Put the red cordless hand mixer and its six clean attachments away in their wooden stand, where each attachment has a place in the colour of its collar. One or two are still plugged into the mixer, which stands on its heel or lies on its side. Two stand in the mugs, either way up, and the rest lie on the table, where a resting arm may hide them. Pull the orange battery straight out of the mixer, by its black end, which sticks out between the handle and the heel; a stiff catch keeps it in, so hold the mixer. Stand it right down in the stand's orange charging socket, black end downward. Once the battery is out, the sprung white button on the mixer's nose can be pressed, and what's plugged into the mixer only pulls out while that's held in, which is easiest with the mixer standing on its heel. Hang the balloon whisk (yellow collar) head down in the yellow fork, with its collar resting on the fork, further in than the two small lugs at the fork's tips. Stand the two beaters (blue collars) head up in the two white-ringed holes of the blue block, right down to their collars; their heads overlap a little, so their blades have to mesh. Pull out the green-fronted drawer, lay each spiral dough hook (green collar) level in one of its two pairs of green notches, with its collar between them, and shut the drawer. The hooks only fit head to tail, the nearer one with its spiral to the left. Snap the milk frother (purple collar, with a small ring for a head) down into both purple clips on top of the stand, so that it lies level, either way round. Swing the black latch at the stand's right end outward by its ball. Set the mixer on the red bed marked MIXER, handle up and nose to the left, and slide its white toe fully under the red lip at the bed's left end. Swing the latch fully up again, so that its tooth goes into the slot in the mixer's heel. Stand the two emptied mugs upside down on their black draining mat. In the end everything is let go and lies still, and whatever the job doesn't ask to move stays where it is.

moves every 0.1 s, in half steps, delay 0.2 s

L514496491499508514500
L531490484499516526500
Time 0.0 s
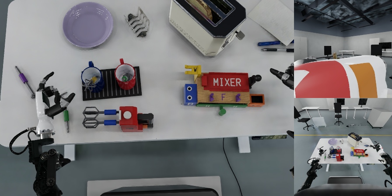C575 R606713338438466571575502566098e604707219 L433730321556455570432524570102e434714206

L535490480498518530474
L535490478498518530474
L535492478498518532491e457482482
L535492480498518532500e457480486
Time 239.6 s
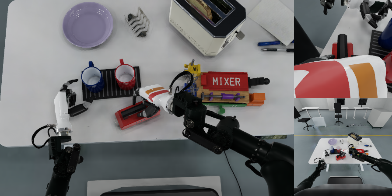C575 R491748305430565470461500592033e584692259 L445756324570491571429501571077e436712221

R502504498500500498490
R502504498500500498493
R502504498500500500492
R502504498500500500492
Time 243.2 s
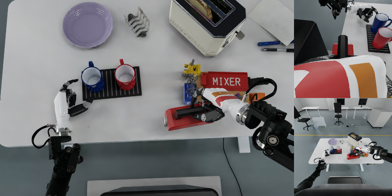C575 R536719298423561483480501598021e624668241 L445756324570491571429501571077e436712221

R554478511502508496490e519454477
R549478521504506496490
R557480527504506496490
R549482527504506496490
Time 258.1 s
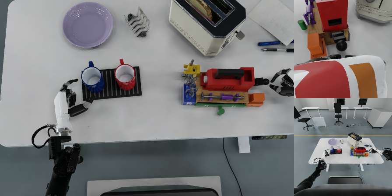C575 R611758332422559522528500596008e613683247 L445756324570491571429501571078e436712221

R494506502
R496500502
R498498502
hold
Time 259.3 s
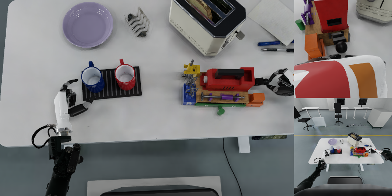C575 R608758332423559522528500596008e613683246 L445756324570491571429501571078e436712221

R486472499
R484470499
R482470499
R480472499
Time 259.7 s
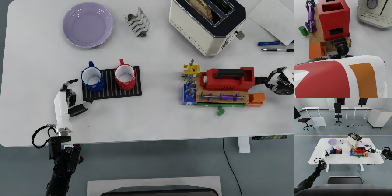C575 R606754332422559522528500596008e618680243 L445756324570491571429501571078e436712221

R478476501
R478478501
R478484501
R480488501
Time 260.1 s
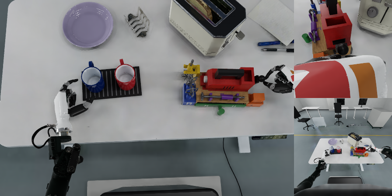C575 R602748332422559522528501596008e621677240 L445756324570491571429501571078e436712221

R478492501
R478494501
R486496499
R494498500
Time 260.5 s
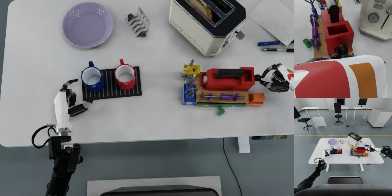C575 R598747332422559522528500596008e622676239 L445756324570491571429501571078e436712221

R500498500
R506496500
R512496501
R516496501
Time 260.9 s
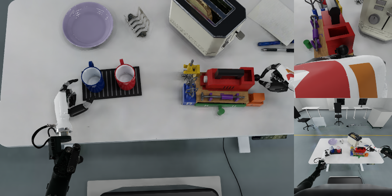C575 R598746332422559522527500596008e622676239 L445756324570491571429501571078e436712221

R516496501
R512498499
R506500498
hold
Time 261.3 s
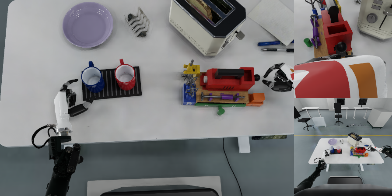C575 R601745332422558522528500596008e623675239 L445756324570491571429501571078e436712221

hold
hold
R520486495 L515496515
R540470492 L528494532
R541458484500502498540 L532494534
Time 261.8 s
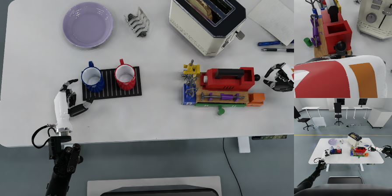C575 R602745331422559522527500596008e623674239 L445756325570491571429501570078e436712221

R525458477500502498540 L523496525
R515468475500500500533 L517496517
R509484484500500500519 L512498509
R507486488500500500510 L508500506
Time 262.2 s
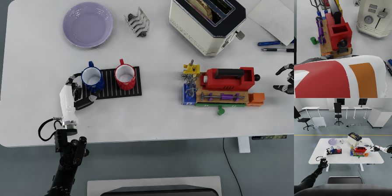C575 R609737328422559522528500596042e627669235 L450755331570491571429501570078e440711227

R507484486500500500505 L508500506
R509484486 L510498509
R507488488 L508500506
R504488492 L506500504
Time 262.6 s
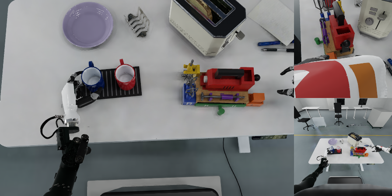C575 R610734325423559522528500596054e629665231 L451755332570491571429501570078e441711228

R504490492 L506500504
R504490492 L506498504
R503490490 L506498504
R500492494 L506498504
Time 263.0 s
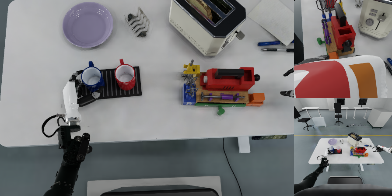C575 R612732323423559522528500596054e630663230 L452755333570491571429501571078e442710230

L504500502500502500480e492496506
L502500500500502500480e492496504
L502500500500502504491
hold
